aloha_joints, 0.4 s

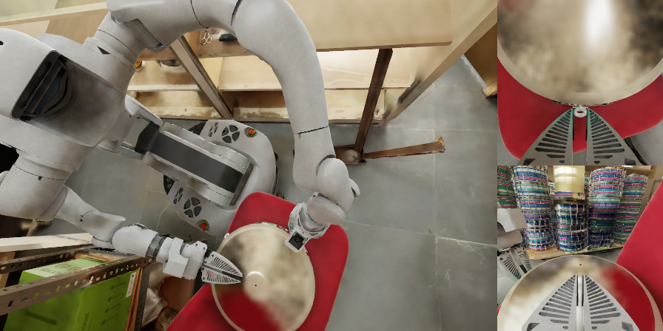R joints -110 -15 14 -157 20 -26 -2, 413 -247 606, 94 10 -32, 11 -99 2, 8. L joints -48 17 121 -76 -56 25 -48, 517 -55 499, -8 -34 -94, -98 19 2, 23. Camera 491 5 1253, -30 10 -95, 87 45 -22
[-0.839, 0.289, 2.108, -1.320, -0.982, 0.440, -0.841, 0.19, -1.928, -0.257, 0.246, -2.736, 0.341, -0.447, -0.043, 0.06]

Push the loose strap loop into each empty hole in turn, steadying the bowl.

[-0.848, 0.327, 2.129, -1.331, -0.953, 0.393, -0.850, 0.10, -1.929, -0.258, 0.248, -2.727, 0.348, -0.466, -0.042, 0.07]
